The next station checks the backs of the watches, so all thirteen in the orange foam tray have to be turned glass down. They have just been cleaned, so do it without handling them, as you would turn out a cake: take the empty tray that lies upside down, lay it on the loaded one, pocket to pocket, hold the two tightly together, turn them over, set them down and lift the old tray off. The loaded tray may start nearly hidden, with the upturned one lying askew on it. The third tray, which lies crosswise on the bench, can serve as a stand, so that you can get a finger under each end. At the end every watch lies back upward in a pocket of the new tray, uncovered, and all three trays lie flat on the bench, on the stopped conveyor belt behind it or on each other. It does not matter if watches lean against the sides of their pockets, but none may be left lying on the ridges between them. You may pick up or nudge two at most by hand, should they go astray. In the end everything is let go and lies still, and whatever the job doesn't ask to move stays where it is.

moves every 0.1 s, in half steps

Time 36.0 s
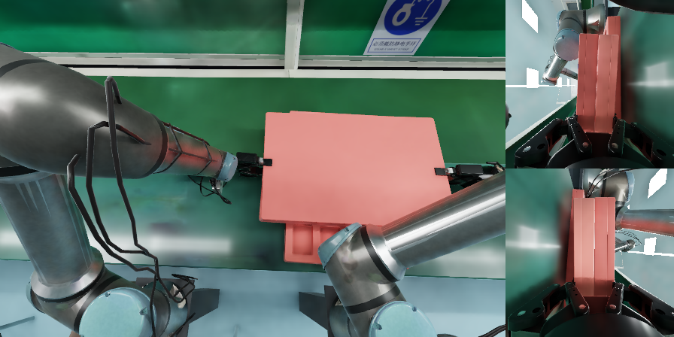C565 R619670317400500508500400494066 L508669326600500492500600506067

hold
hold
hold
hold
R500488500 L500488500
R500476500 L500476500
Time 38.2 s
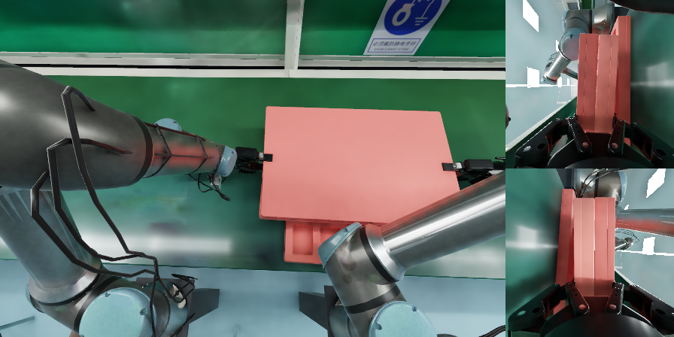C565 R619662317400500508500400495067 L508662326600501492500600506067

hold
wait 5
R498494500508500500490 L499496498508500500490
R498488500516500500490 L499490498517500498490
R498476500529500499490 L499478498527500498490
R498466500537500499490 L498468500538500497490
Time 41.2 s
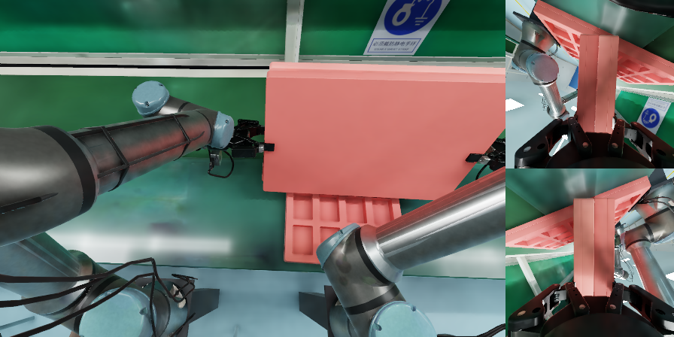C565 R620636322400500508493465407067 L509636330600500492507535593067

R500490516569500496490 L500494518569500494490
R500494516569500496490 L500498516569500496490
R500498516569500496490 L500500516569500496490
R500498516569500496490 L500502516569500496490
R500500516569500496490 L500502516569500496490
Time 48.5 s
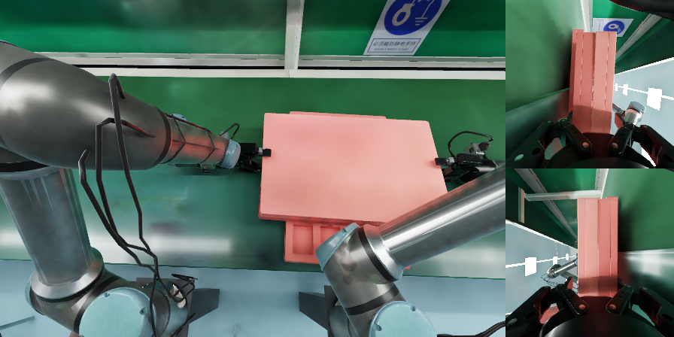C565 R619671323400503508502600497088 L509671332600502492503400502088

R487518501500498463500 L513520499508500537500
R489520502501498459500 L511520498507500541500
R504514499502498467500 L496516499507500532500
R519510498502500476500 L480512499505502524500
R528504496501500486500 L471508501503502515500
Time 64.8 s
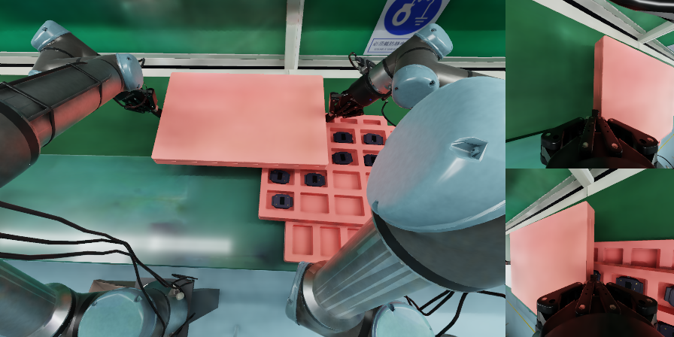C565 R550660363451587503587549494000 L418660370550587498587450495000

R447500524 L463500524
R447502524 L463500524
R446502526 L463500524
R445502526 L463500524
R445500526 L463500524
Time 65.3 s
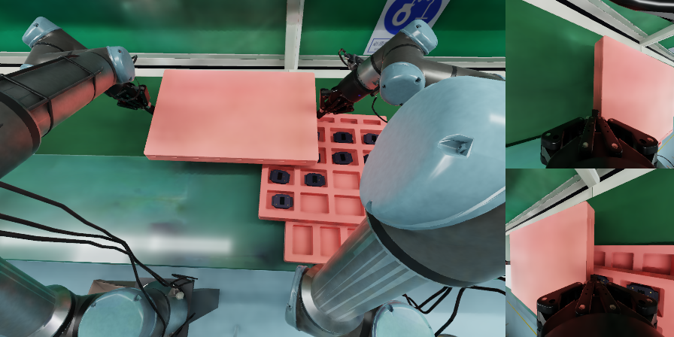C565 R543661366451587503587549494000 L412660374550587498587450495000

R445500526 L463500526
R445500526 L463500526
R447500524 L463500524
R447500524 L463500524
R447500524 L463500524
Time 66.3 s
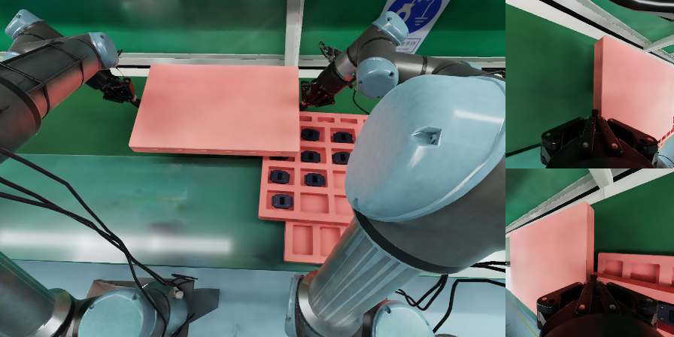C565 R530661374451587503587549494000 L399660381550587498587450495000

R447500524 L463500524
R447500524 L463500524
R445500524 L463500524
R445500526 L463502524
R445500526 L463502526
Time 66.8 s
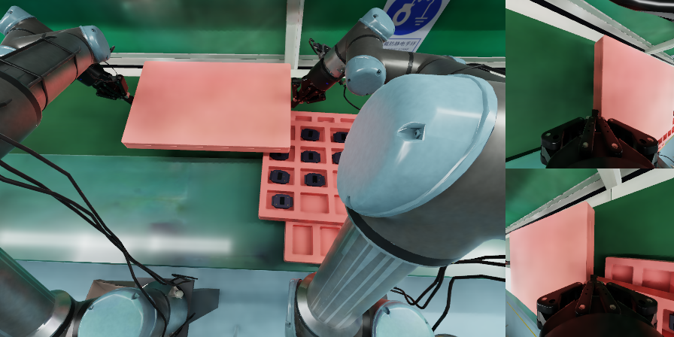C565 R524661378451587504587549495000 L392660384550587498587450495000

R445500526 L463502526
R445500526 L463502526498498500500
R445500526 L463500524
R447500524 L463500524
R447500524 L463500524
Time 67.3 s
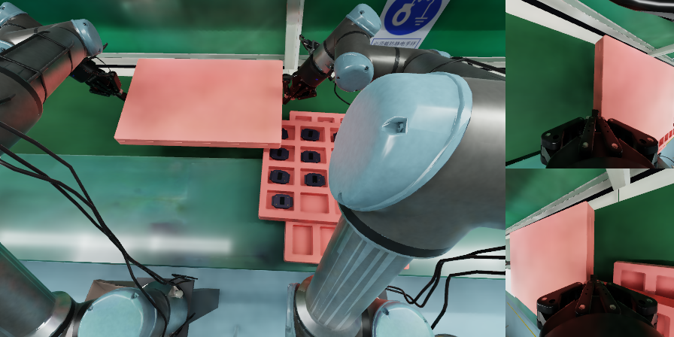C565 R517661382451587504587549495000 L386660388549587498587451496000

R447500524 L463502524
R445500524 L463502524
R445500524 L463502524
R445500524499498504500 L463502524
R445500526 L463502524
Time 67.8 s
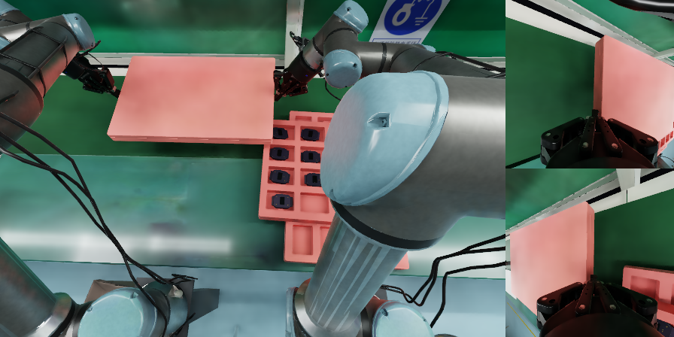C565 R511661385451587503587549495000 L379660392549587497587451496000

R445500526 L463502524
R447502524 L463500524
R447502523 L463502524
R447504523 L465504525
R452510521 L468510523
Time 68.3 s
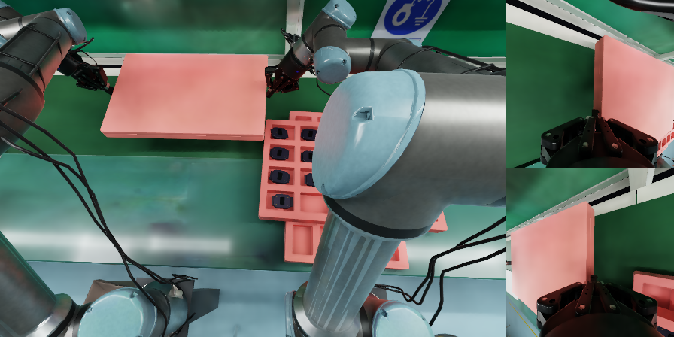C565 R505661389451587503587549495000 L373660395549587497587451496000

R454516520 L471518520
R459526517 L475526517
R461532516 L480534516
R464538514 L482540514
R466540513 L484542515
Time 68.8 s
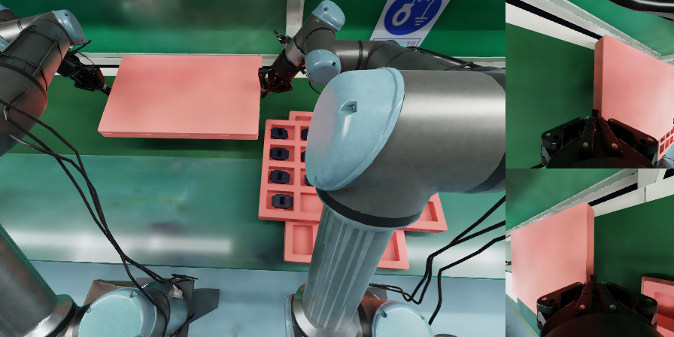C565 R500665392451587503587549495000 L369664397549587497587451496000

R467542511 L484544515
R469542511 L484544515
R471544508 L489546512
R476546507 L492548508
R480546506 L496548507
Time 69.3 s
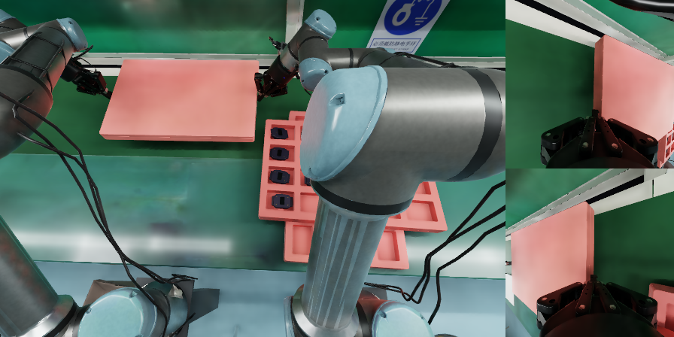C565 R497671393451587503587549495000 L366670399549587497587451496000

R483548502 L501548506
R485550501 L503550503
R488552499 L504552501
R488552497 L506552501
R488552497 L506554501
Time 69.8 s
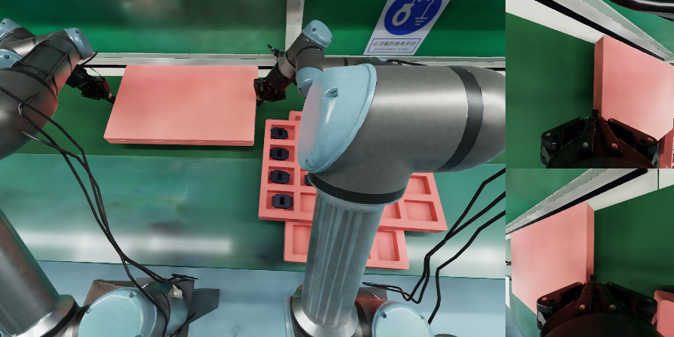C565 R497678394451587503587549495000 L365677400549587498587451496000

R488552497 L506554501
R488552497 L506554499
R488548497 L506550499
R488544497 L506546499
R488538497 L506540499
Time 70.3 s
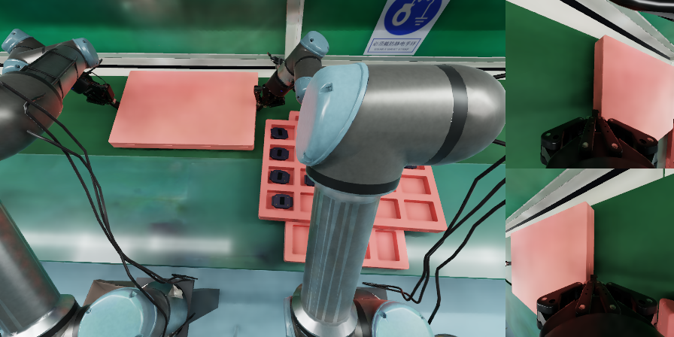C565 R497685394451587503587549495000 L365684400549587498587451496000

R491532496 L506534499
R491528496 L506530499
R493522496 L502524500
R497518497 L500518500
R504510499 L492510500
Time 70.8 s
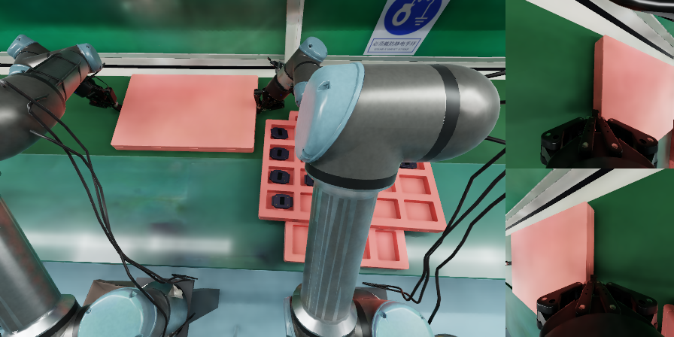C565 R496689394451587503587550495000 L365688400549587497587451496000

R513504499 L485504501
R518494500 L479492501
R525486500 L473484502
R525474500 L473474500
R523464499 L475466500
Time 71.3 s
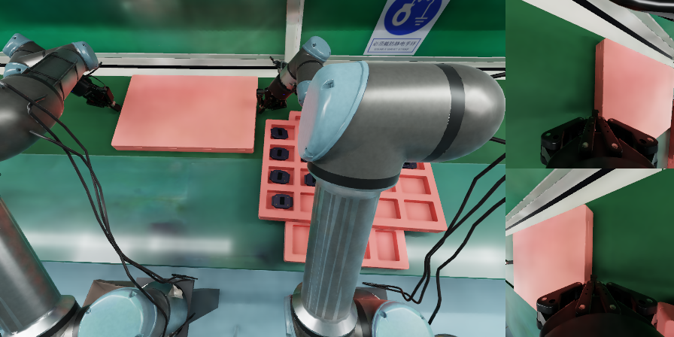C565 R499688394450587503586550495000 L362687400550587497587450496000

R518458500500498500540 L482460500500500500540
R515454499500498500540 L485454501500500500540
R510452500500498500540 L489450502502500500540
R508450502500500500540 L491446502502500500540
R506450501500500500540 L492446500502500500540
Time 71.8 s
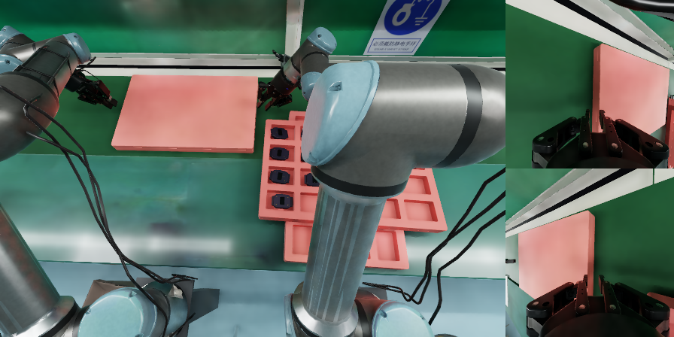C565 R501681393450587502586550496034 L361680400550587497586450496033

R506450501500500500540 L492446500502498500540
R506448501500500500540 L492446500500498500540
R506450501500500500540 L494448501500498500540
R506456501500500500539 L494454501500500500540
R506462501500500500525 L494458501500500500530
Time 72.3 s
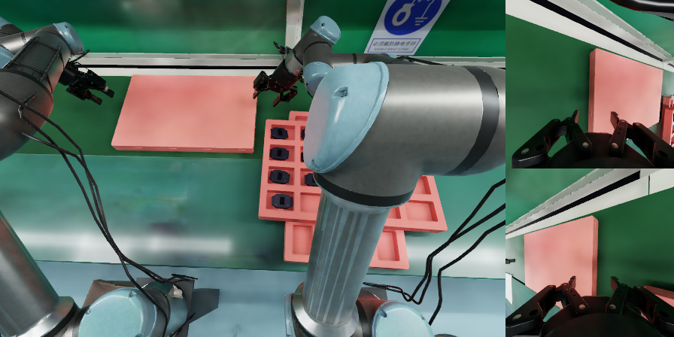C565 R501674393450587502586550496079 L360673400550587497586450496077

R506472501500500500511 L496470501502500500515
R503482503500500500507 L496480501502500500507
R503488503 L496488501502500500505
R503494503 L498492501
R501496502 L498494501
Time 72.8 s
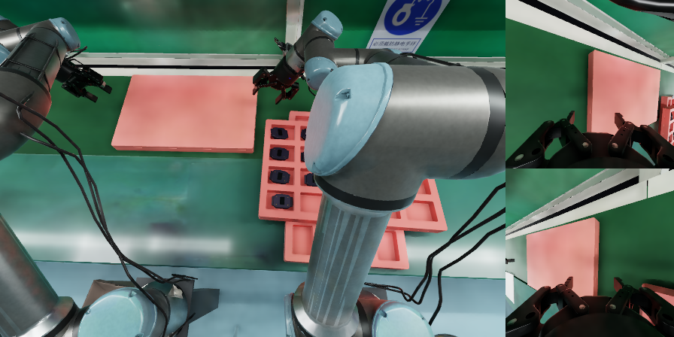C565 R501672393450587502587550496088 L360671400550587497587450496087

L498494501
L498496501
L498496501
hold
hold
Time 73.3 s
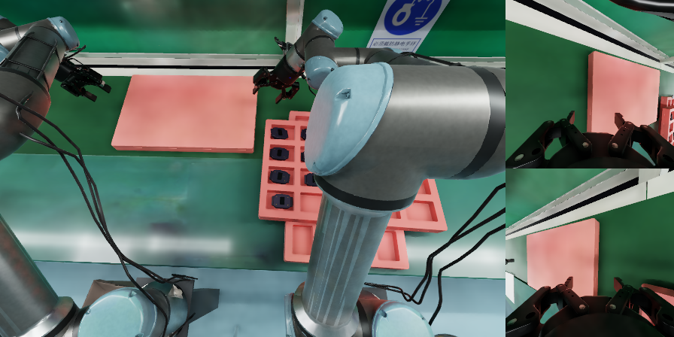C565 R502671394450587502587550496088 L359670400550587498587450496087

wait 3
R506490493500500498500
R519462472500502492500
R541420440498502481500
R564374396497502470500
R587334350498504458500
R574362371498504465500
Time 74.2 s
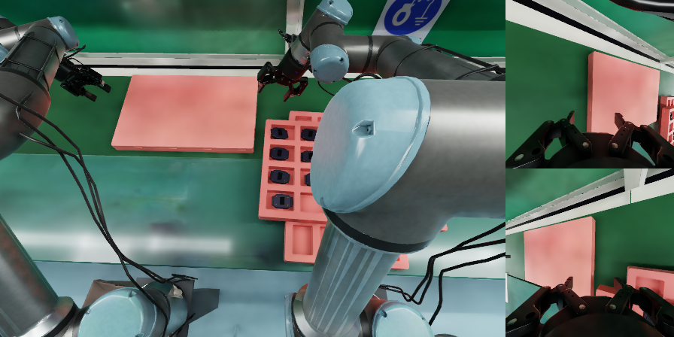C565 R508657383460592502591540495088 L359670400550587498587450496087

R588346338497504460500
R597340307496504456500
R579374340496504464500
R588368311497504460500
R591376296496504458500
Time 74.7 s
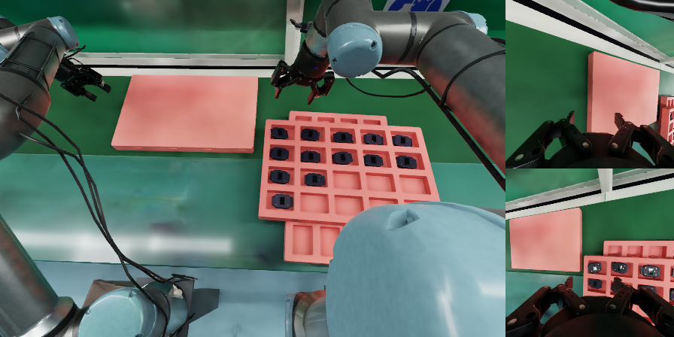C565 R521635358480598501598521493088 L359670400550587498587450496087

R572406334498504467500
R573412328498504467500
R565428345497504470500
R553442371498504475500
R538462408498502483500
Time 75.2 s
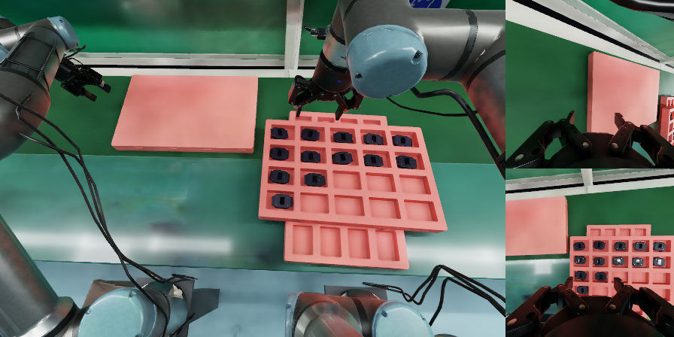C565 R532622334496600501600504491088 L359670400550587498587450496087

R524478442498502489500
R514490468499500494500
R506496485
R502500492
R501502496
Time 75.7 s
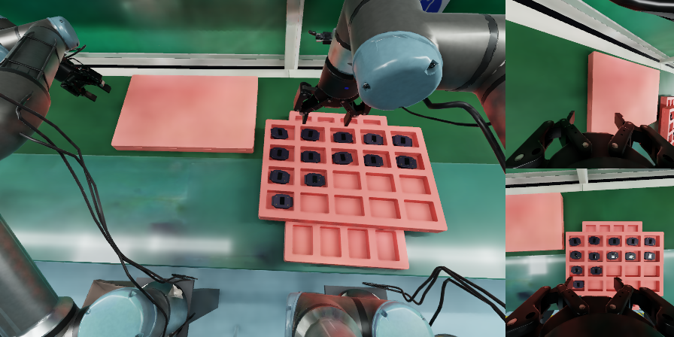C565 R534620328500600500600500490088 L359670400550587498587450496087

hold
hold
hold
hold
hold
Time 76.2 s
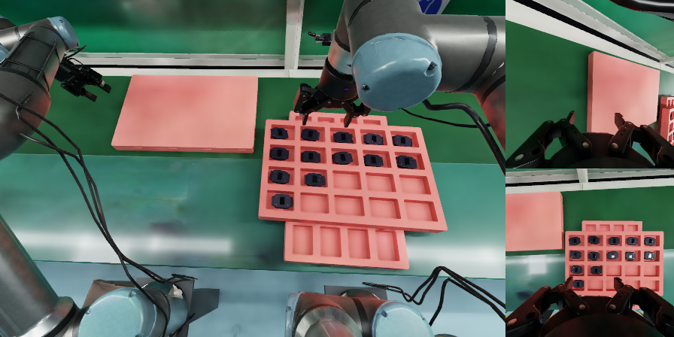C565 R534620328500600500600500491088 L359670400550587498587450496087

hold
hold
hold
hold
hold
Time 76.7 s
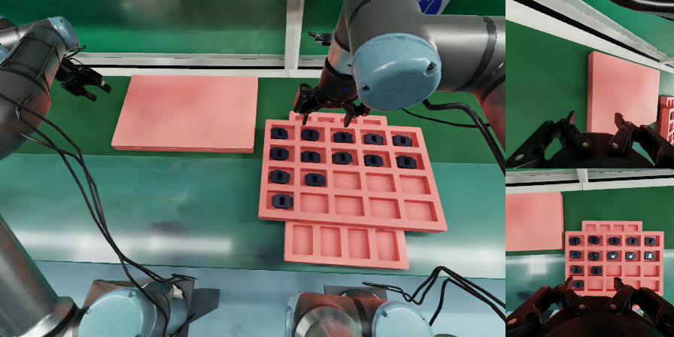C565 R534620328500600500600500491088 L359670400550587498587450496087

hold
hold
hold
hold
hold
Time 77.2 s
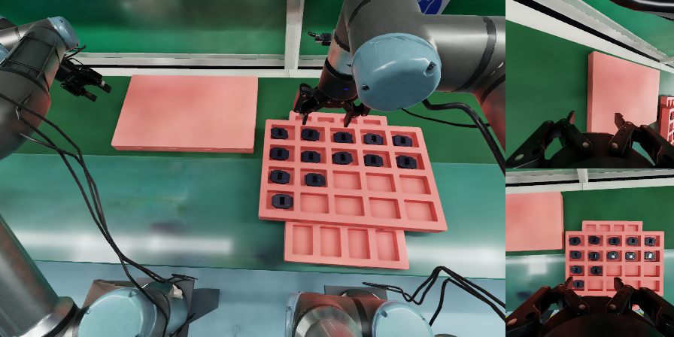C565 R534620328500600500600500491088 L359670400550587498587450496087

done
